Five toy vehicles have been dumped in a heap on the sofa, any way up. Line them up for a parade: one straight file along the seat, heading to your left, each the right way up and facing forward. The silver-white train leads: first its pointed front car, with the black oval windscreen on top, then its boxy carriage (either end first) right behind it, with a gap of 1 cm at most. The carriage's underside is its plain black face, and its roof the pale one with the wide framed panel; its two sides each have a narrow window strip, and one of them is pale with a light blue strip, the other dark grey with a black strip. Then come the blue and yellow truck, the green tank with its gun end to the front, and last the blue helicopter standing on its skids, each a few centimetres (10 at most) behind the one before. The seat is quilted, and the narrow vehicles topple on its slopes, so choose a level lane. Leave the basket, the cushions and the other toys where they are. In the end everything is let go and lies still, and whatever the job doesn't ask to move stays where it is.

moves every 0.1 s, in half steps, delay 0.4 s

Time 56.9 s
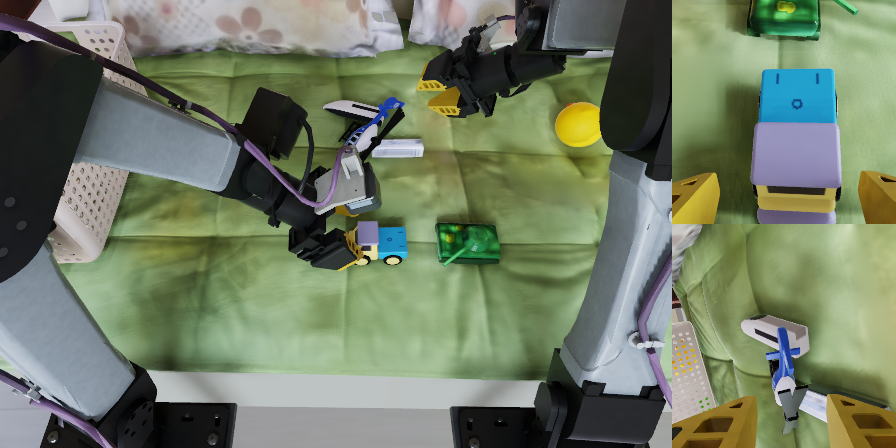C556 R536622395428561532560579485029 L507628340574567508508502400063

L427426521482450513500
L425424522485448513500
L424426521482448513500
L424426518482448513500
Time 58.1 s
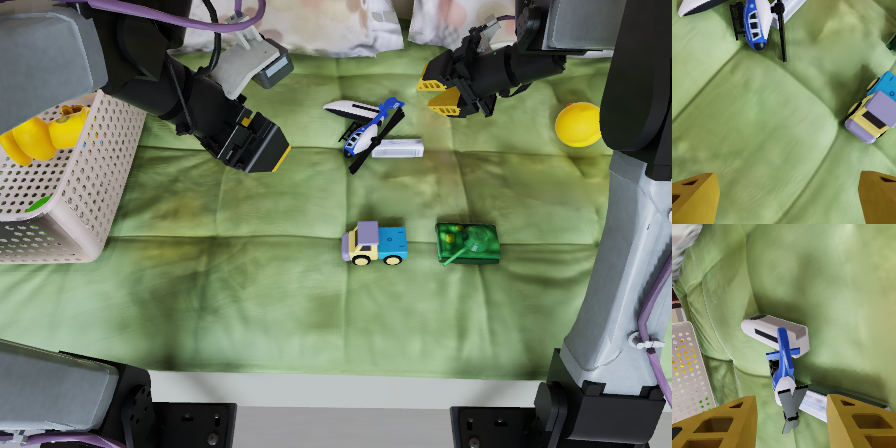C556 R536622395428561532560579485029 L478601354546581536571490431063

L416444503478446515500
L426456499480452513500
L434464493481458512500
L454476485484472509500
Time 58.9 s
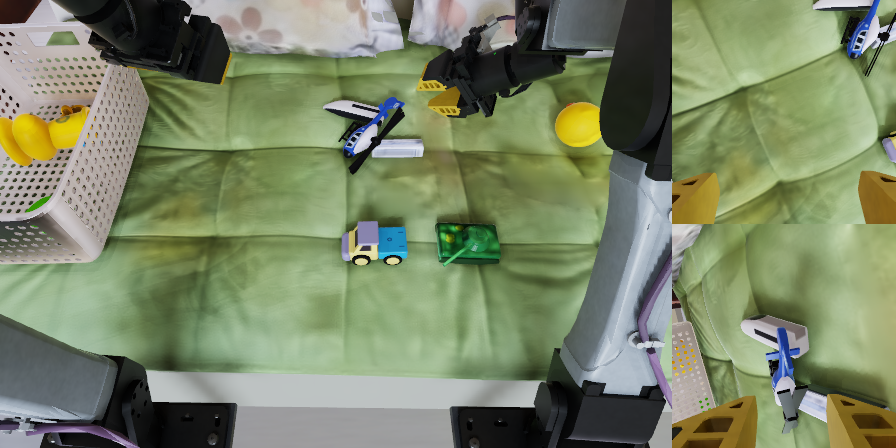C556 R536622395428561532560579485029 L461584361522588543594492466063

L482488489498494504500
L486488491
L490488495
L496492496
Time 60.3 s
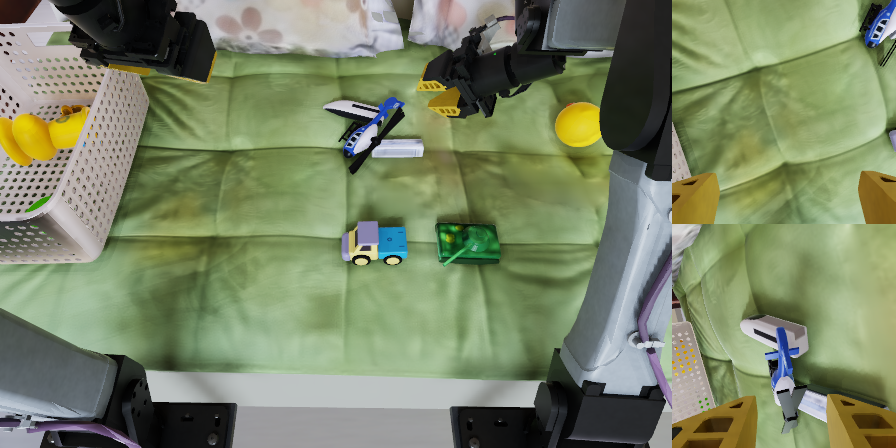C556 R536623395428561532560579485029 L458583358518590540596494471063

hold
hold
R483510511503494497500
R467518520505488493500
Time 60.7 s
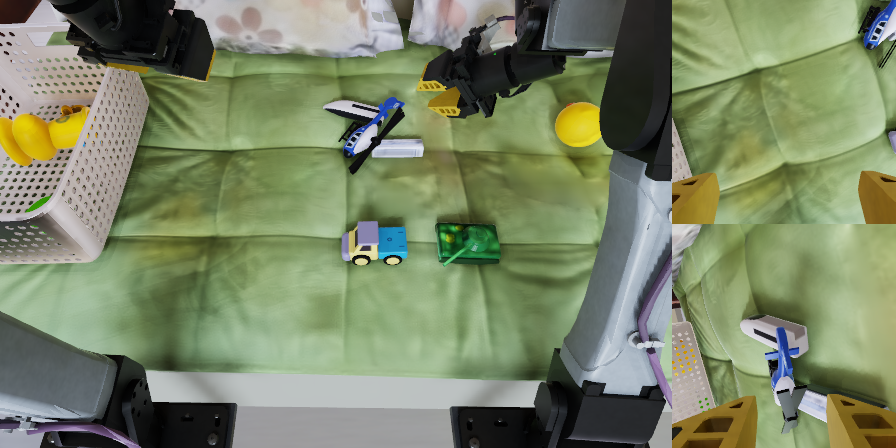C556 R536623395428561532560579485029 L458583358518590540596494471063

R456528526506488492500
R451534529505488493500
R461532522502492496500
R472526523
R480518526
R480514526
R479514525
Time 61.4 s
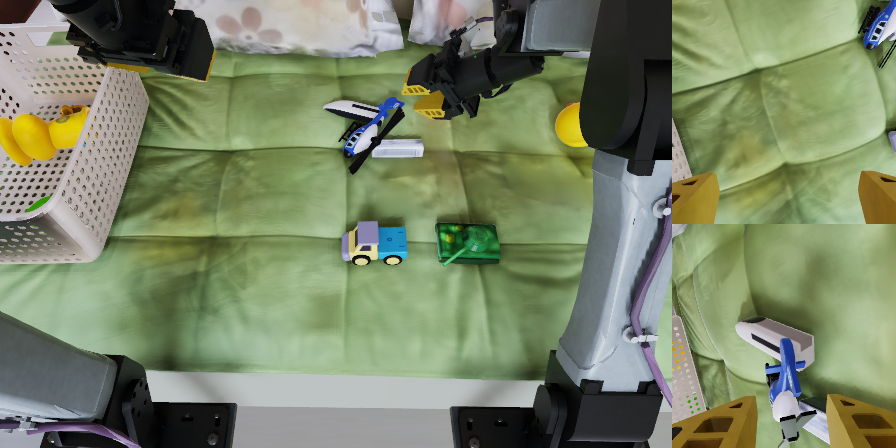C556 R529627397428563528563577489029 L458583358518590540596494471063

R479514522
R479514522
R481514523
R482512522
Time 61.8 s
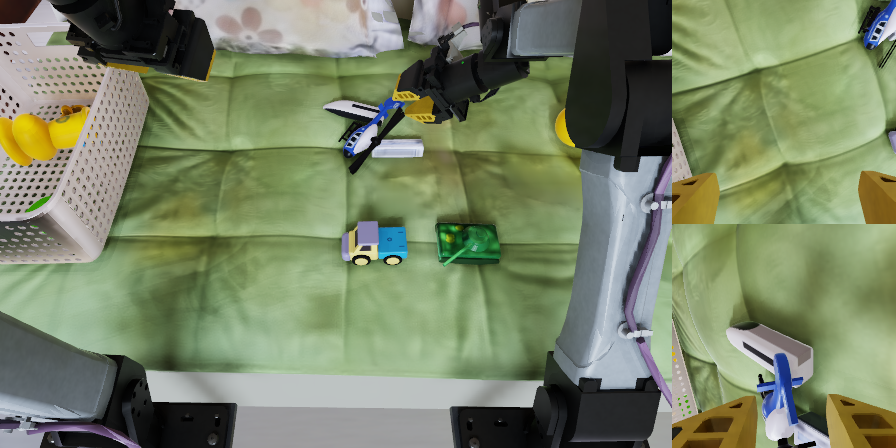C556 R527630398428564528564576491029 L458583358518590540596494471063

R486508521
R489504518
R494502517
R494502517
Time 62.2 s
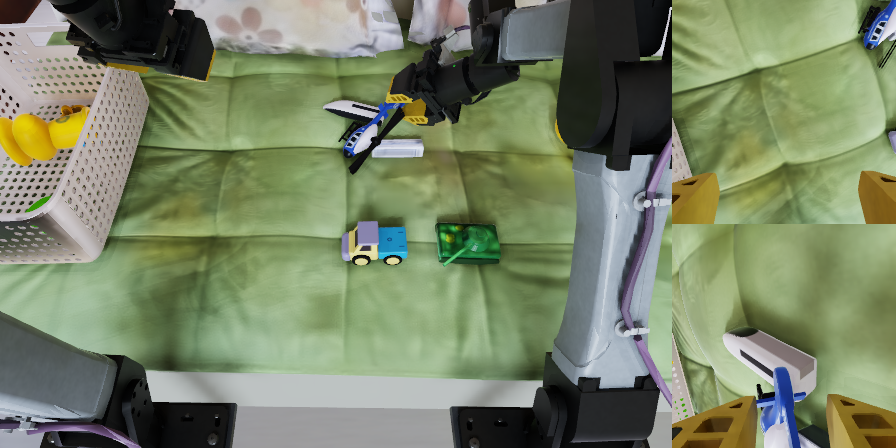C556 R524632399428564528564576492029 L458583358518590540596494471063

R494502517500502500495
R495504515500502500495
R494504511500502500491
R496504504500502500491
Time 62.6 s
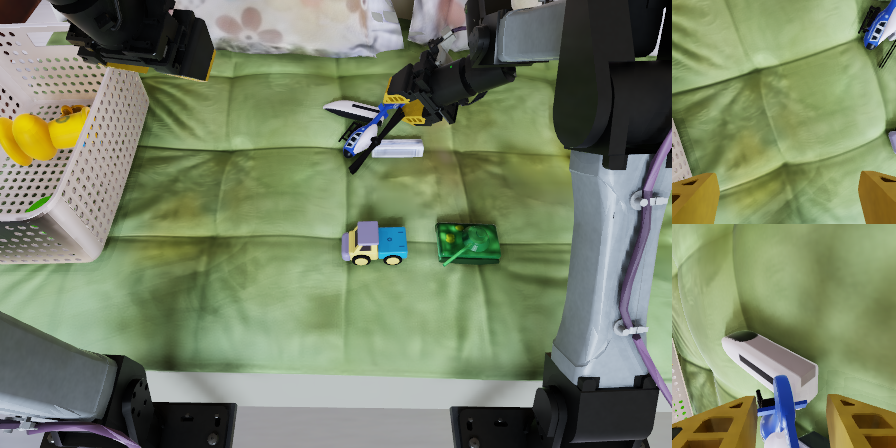C556 R524632399428564528564576492029 L458583358518590540596494471063

R497502503500500500491
R499500501500500500492
R501502501500500500493
R501500499500500500495
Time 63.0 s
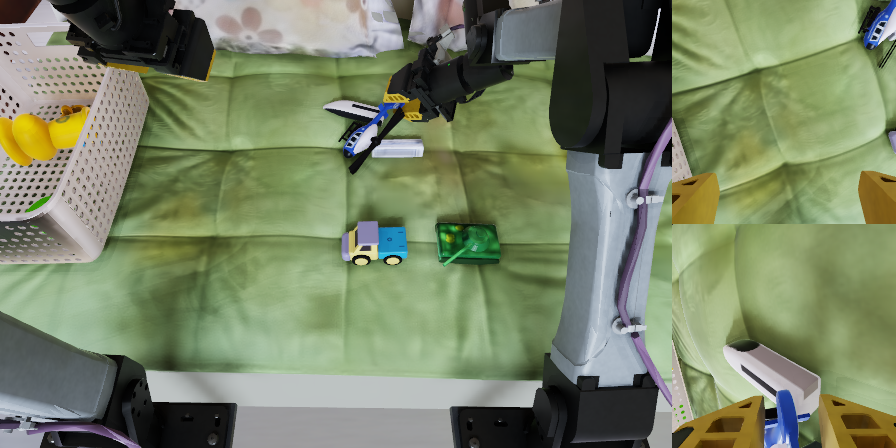C556 R523632401428564529564576491017 L458583358518590540596494471063

R501500499500500500495
R501502499500500500495
R504504499500500497495
R506508497499500496495
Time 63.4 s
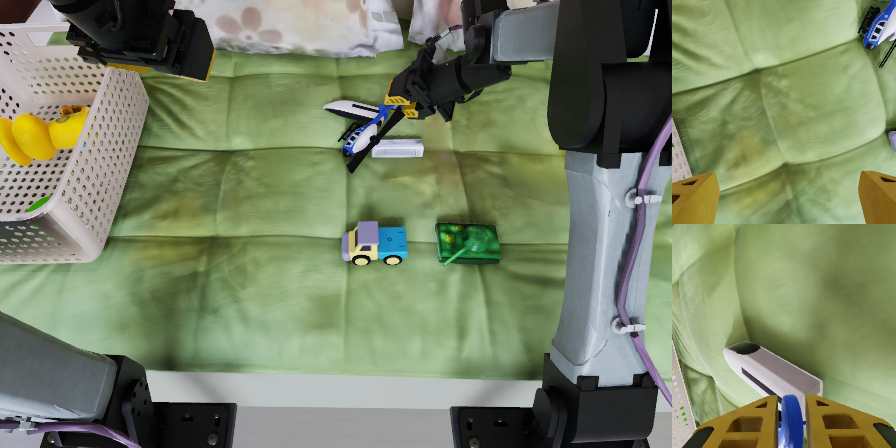C556 R523632401428563529564576491008 L458583358518590540596494471063

R506508497499500496495
R506508497499500496495
R506506497500500497506
R504506496
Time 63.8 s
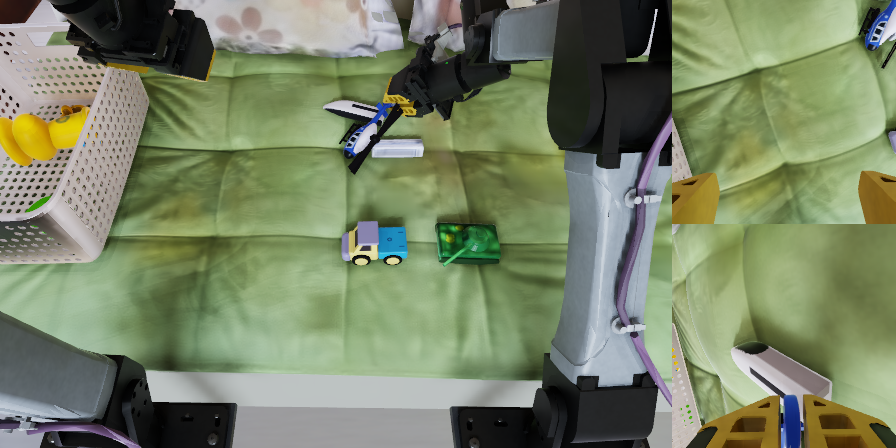C556 R522631401427562529563578491006 L458583358518590540596494471063

R504506496
R502506496
R502506496
R502506496
R503506497
R503506497
R502506496
R502506496
R502506496
R505480490
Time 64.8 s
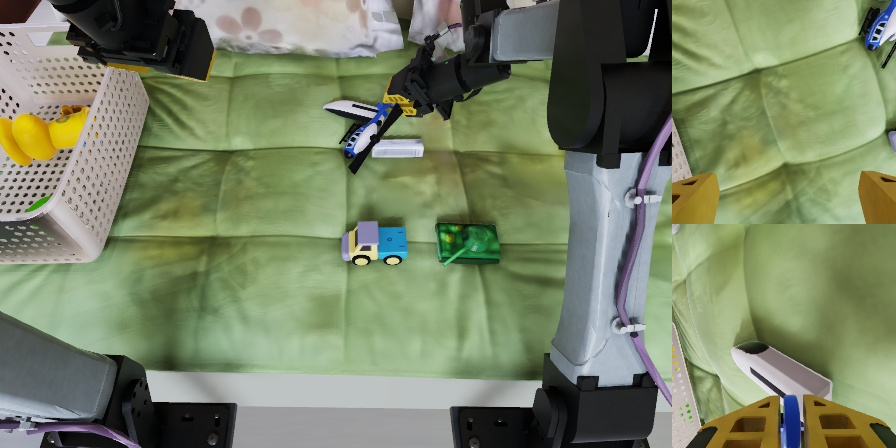C556 R522631401427562529563578492006 L458583358518590540596494471063

R506456486
R528434466487510498500
R551414446478518496500
R568418432469526499500
R577430430467532503500
R561440442471528507500
